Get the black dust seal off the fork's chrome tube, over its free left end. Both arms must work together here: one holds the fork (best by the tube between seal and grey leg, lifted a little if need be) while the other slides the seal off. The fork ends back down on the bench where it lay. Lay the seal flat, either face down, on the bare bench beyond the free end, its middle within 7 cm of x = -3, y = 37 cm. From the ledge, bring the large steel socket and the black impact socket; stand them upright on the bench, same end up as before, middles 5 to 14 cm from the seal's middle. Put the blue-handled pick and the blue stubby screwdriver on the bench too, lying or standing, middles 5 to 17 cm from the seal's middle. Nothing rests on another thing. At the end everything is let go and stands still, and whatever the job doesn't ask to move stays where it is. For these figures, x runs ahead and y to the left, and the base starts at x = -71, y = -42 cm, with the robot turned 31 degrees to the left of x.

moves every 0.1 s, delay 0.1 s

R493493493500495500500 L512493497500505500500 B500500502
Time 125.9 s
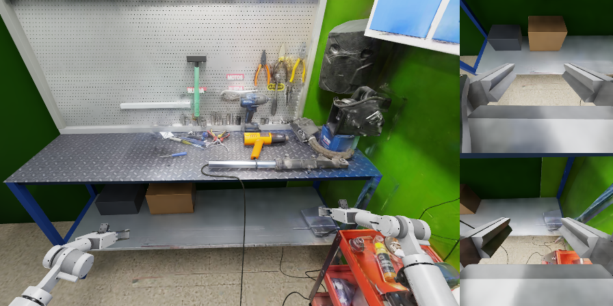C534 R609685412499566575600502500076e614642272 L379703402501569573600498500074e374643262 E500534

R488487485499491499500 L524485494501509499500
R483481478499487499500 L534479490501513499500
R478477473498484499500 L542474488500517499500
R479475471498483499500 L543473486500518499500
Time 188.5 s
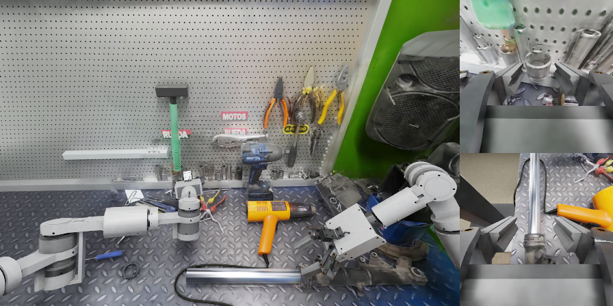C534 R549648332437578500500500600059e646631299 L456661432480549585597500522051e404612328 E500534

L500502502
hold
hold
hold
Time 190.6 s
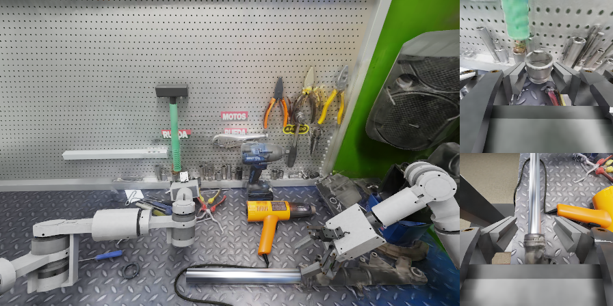C534 R549648332437578500500500600059e646631299 L454652420484549586598499519040e395613327 E500534

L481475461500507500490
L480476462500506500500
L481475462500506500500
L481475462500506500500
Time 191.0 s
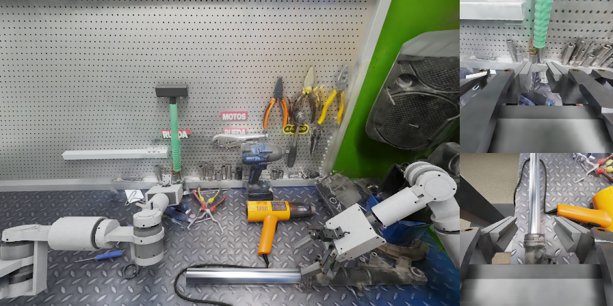C534 R549648332437578500500500600059e646631300 L446641403493549587600500508024e382615325 E500534

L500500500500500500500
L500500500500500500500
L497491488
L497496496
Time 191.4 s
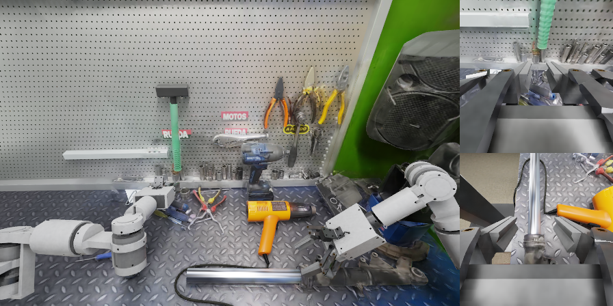C534 R549648332437578500500500600059e646631299 L445637398496548587600499505024e378615325 E500534

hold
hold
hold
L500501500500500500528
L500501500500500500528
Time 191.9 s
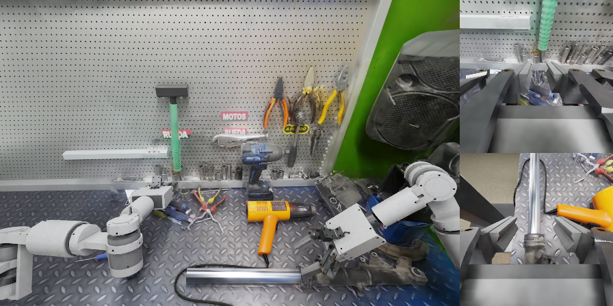C534 R549648332437578500500500600059e646631299 L445637398496549587600499505033e377615324 E500534

L500500500500500500519
hold
hold
hold
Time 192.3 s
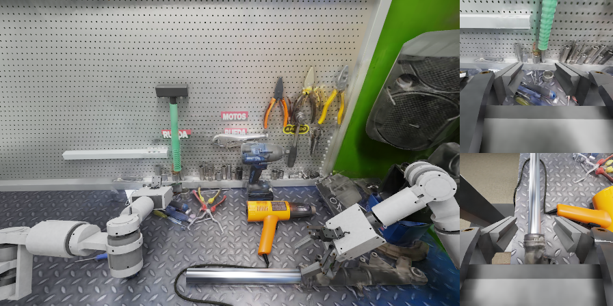C534 R549648332437578500500500600059e646631299 L445638398496549587600499505051e377615324 E500534

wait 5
L500501501e501500500
L500501502499500501500e501501500
L500501503498501502500e502501500
L499502505497502503500e501502499
L498503507497502504500e501502499
L498504508496502504500e502503498
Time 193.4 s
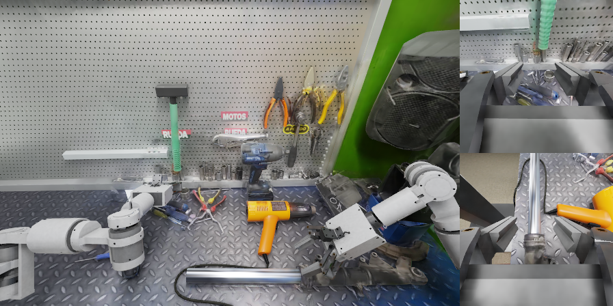C534 R549648332437578500500500600059e646631299 L444638400495552586600505503051e377615324 E500534

L498505508495503505500e502504498
L498506509494504505500e502504498
L497507510493505505500e502504497
L497507510493506505500e502505497
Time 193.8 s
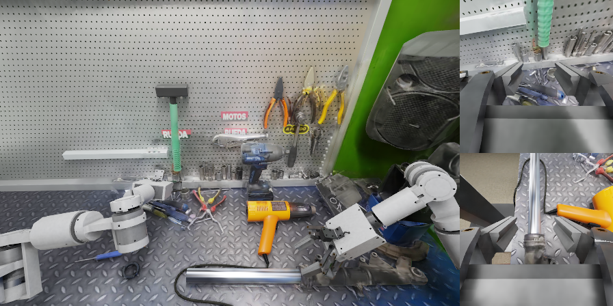C534 R549648332437578500500500600059e646631299 L443640404496559581599513495051e378617323 E500534

L497509510492506504500e503505496
L498510510491507504500e504506496
L499511509491508504500e504506496
L499512508492509502500e503507495
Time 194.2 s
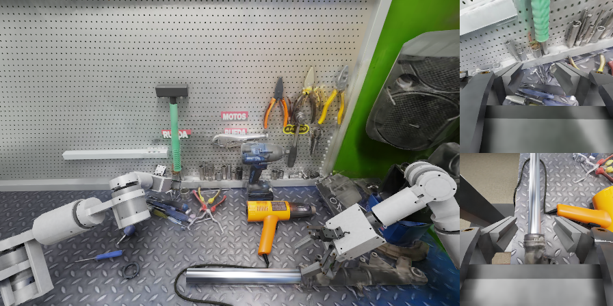C534 R549648332437578500500500600059e646631299 L442645409500569573596520482051e380619322 E500534

L499513507492510502500e502508494
L500515507492511501500e504507494
L501515506492512500500e504508494
L502515505493512499500e505508494
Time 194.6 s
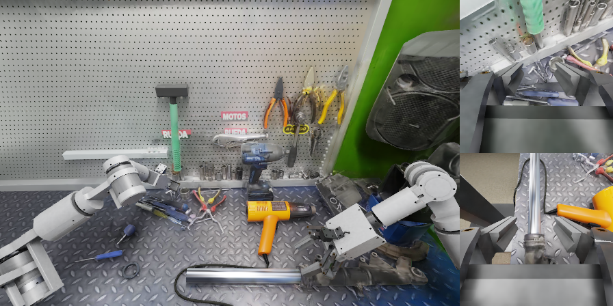C534 R549648332437578500500500600059e646631299 L441650412510577563591519462051e381622319 E500534

L504514504494513497500e505508493
L505514503494513496500e505508493
L505513503495512495500e506508494
L506512502497513495500e506508493
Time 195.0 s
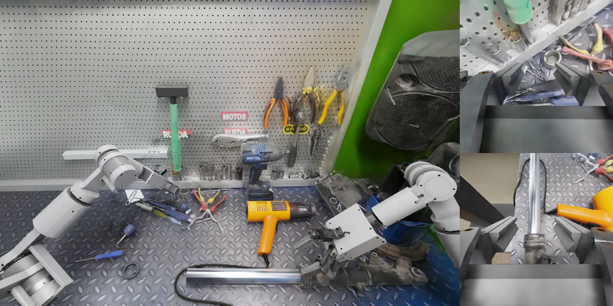C534 R549648332437578500500500600059e646631299 L443656414526581553581511443051e384626316 E500534

L507512501498513494500e506508492
L507512501499512493500e506508492
L507510501500511492500e505508492
L507509501501510492500e506507493
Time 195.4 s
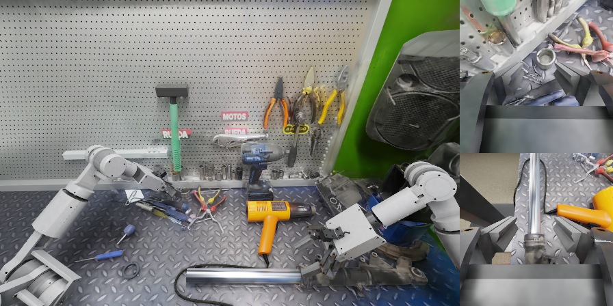C534 R549648332437578500500500600059e646631299 L446661414543578545569504427051e386629313 E500534

L508508501502509492500e506507493
L507507501502508492500e506506493
L506506501503507493500e506506494
L506504501504506493500e505506494
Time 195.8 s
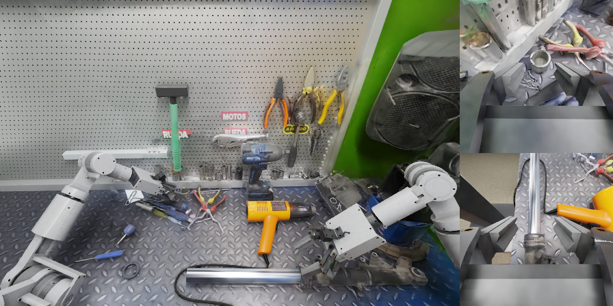C534 R549648332437578500500500600059e646631299 L449664415557571541558501419051e389632311 E500534

L505504501503505493500e505505494
L504503501503504494500e505504495
L504502501503503495500e504504495
L503503501503502495500e503503496
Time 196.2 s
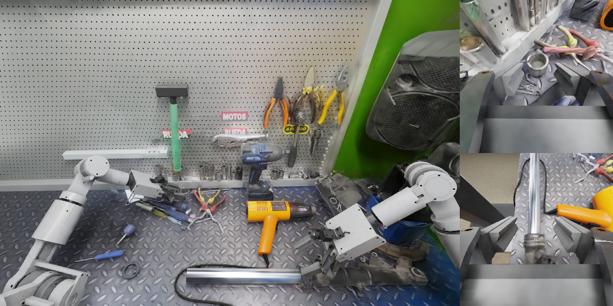C534 R549648332437578500500500600059e646631299 L451665415566564540552500415051e390634308 E500534

L502503501502502496500e503503497
L501502500501501498500e502501499
Le501501499
Le500501500
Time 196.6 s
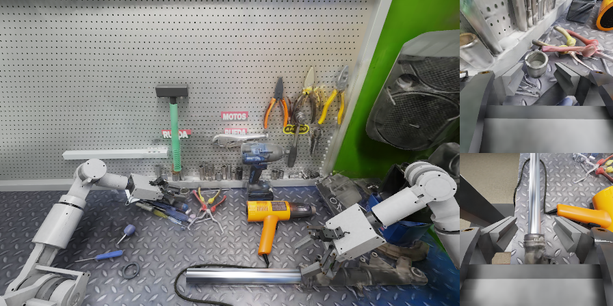C534 R549648332437578500500500600059e646631299 L452667415569561540551500414051e391634307 E500534

hold
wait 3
L501501501
L502502502
L502502502
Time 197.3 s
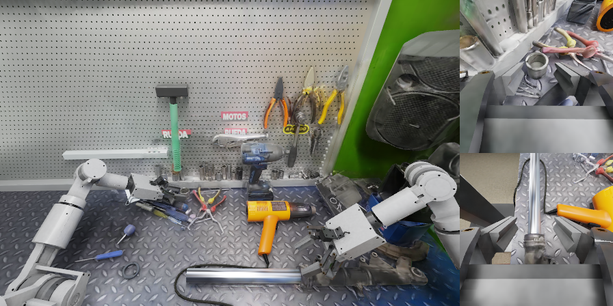C534 R549648332437578500500500600059e646631299 L452667415569560541551500414051e391634307 E500534

L502502502
L502502502500501499500
L502502502
L502501502
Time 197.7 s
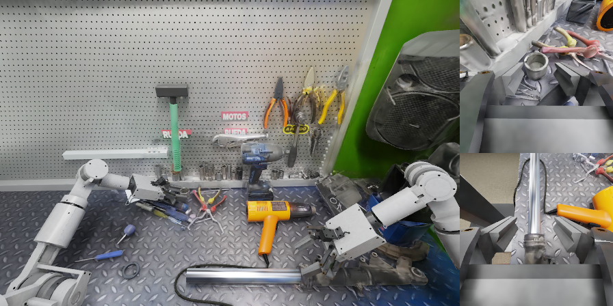C534 R549648332437578500500500600059e646631299 L453668416570560540550500413051e392634308 E500534

L502501502
L502502502
L502502502
L502502502
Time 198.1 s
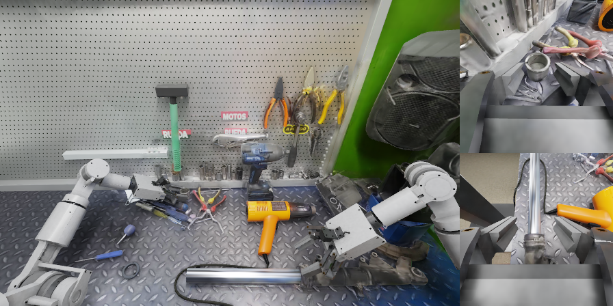C534 R549648332437578500500500600059e646631299 L454668417570560540550500413051e392634308 E500534

L502502502
L502501502
L502502502
L502502502
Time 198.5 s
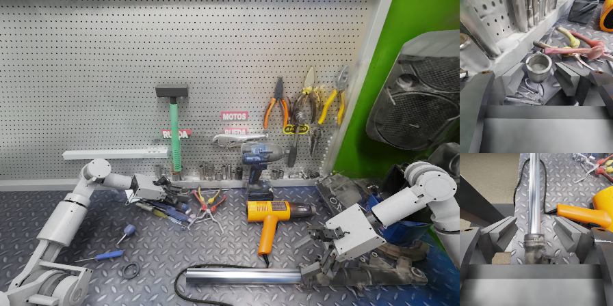C534 R549648332437578500500500600059e646631299 L454669418570560540550500413051e392633309 E500534

L502502502
L502502501
L502502501
L502502501
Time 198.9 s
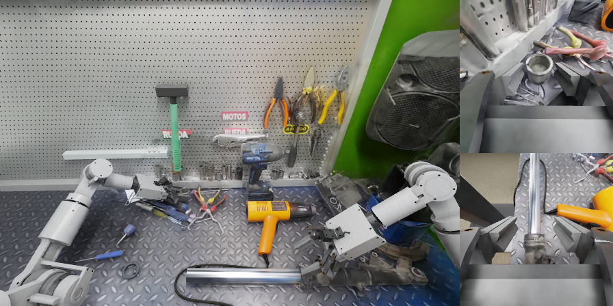C534 R549648332437578500500500600059e646631299 L455669418570560540550499413051e393633309 E500534

L503502501
L503502502
L502503502
L502502501
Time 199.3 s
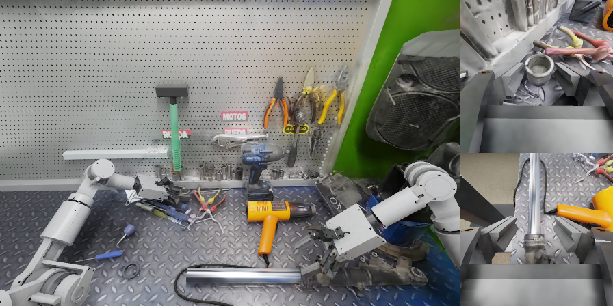C534 R549648332437578500500500600059e646631299 L456670419570560540550499413051e393633310 E500534

hold
hold
hold
hold
L500500501501500500475
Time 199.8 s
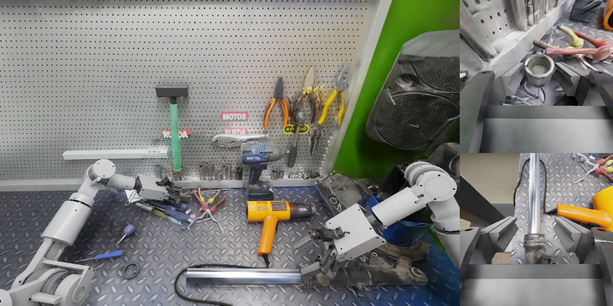C534 R549648332437578500500500600059e646631299 L456670419570560540550500413051e394633310 E500534

L500501500501500500475
L500501500500500500483
L500500500500500500487
L500500500500500500487
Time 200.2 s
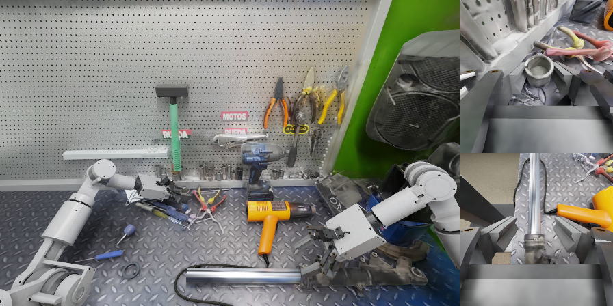C534 R549648332437578500500500600059e646631299 L457670419570559540550500413040e394633310 E500534

L500501500500500500487
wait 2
L500494500
L500488500
L500483490
L500477481
L500476471
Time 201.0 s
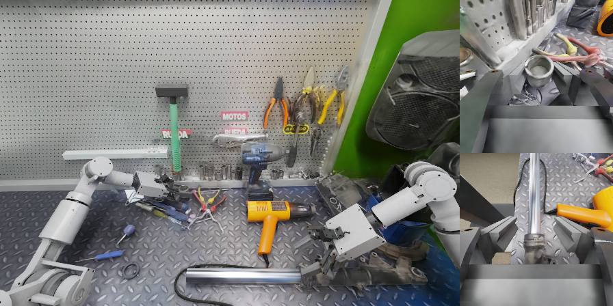C534 R549648332437578500500500600059e646631299 L457663415570559540550500413040e394634307 E500534

L500477463
L500477461
L500476461
L500477461e492509483
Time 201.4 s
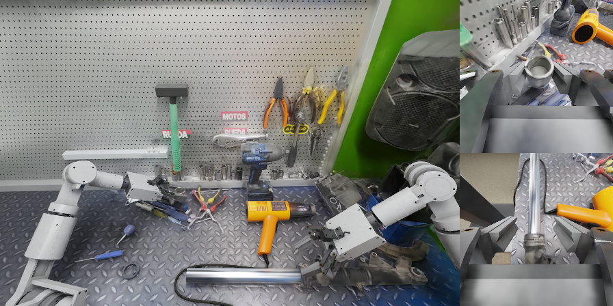C534 R549648332437578500500500600059e646631300 L457652399570559540550500413040e393639300 E500534

L500477461e490507485
L500488478
L500497495
hold
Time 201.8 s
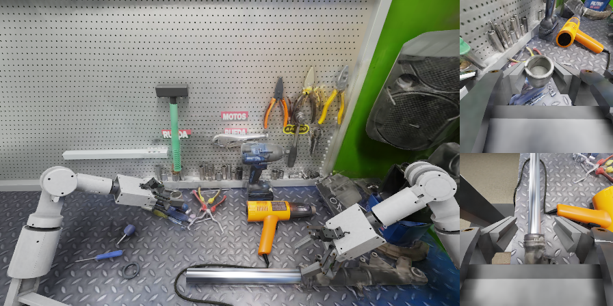C534 R549648332437578500500500600059e646631299 L457646388570560540550500413040e392641295 E500534

hold
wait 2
L498501499500498500490e499502497
L492500495500493501490e496505488
L487498490500488502490e494508480
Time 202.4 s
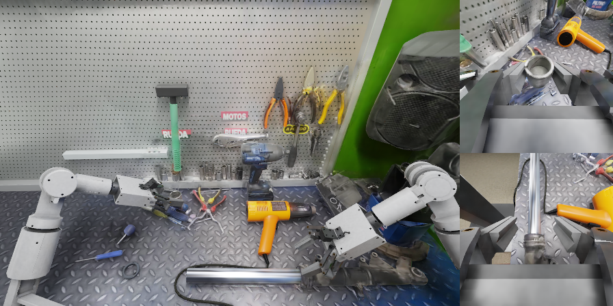C534 R549648332437578500500500600059e646631299 L455646388567560543554500416040e391642293 E500534

L487495486500486501490e493509476
L489492485500488499490e493508477
L492493489501492499490e495505484
L497498496501497500490e498502493
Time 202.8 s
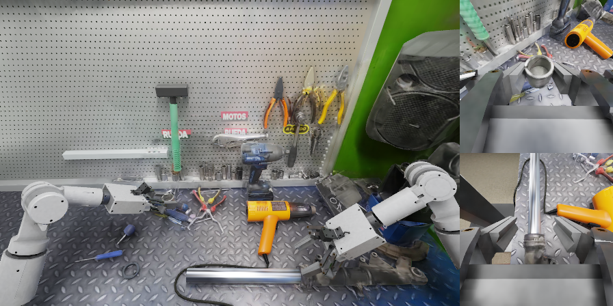C534 R549648332437578500500500600059e646631299 L451643383559560555568500427040e388645285 E500534

hold
hold
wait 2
L498504500499498500490e499501498
L492514501497494501490e497503491
